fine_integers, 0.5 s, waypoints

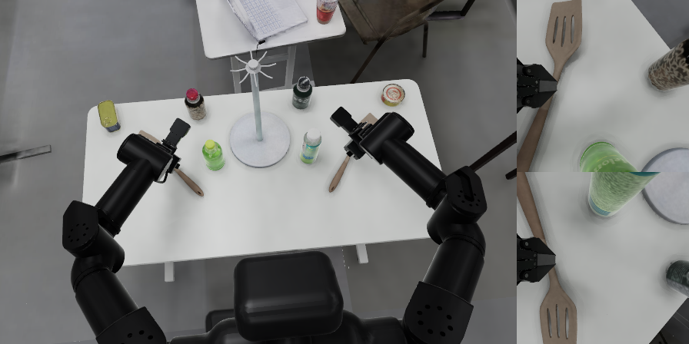R 565 -296 65, 30 7 -95, 64 -76 15, 0. L 578 288 63, 37 3 -93, -54 -81 -24, 0. Camera 57 33 1269, 35 -2 -94, -9 -100 -1
56469,-29619,6530,28621,10791,4812,0,57813,28827,6327,-28089,9121,-5248,0

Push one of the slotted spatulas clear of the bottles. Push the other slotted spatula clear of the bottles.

59150,-29102,2407,28602,11709,5449,0,60887,28356,2342,-27845,9805,-5932,0
